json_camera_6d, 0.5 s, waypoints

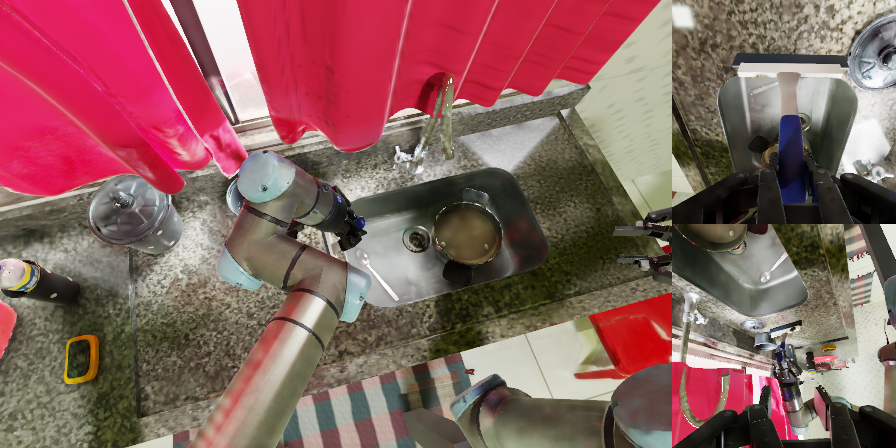R 464 34 592, -90 0 44, -21 89 -41, 45. L 45 6 773, 48 23 85, -26 -89 38, 26. Camera 919, 0 -37 -93
{"right": {"position": [0.464, 0.034, 0.592], "rotation": [0.392, 0.455, 0.799, -0.205, 0.890, -0.406], "gripper": 0.045}, "left": {"position": [0.045, 0.006, 0.773], "rotation": [-0.838, 0.402, 0.369, -0.256, -0.887, 0.384], "gripper": 0.026}}

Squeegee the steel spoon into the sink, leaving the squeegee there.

{"right": {"position": [0.464, 0.034, 0.592], "rotation": [0.392, 0.455, 0.800, -0.205, 0.891, -0.406], "gripper": 0.045}, "left": {"position": [-0.196, 0.081, 0.744], "rotation": [-0.877, 0.376, 0.298, -0.255, -0.891, 0.375], "gripper": 0.000}}
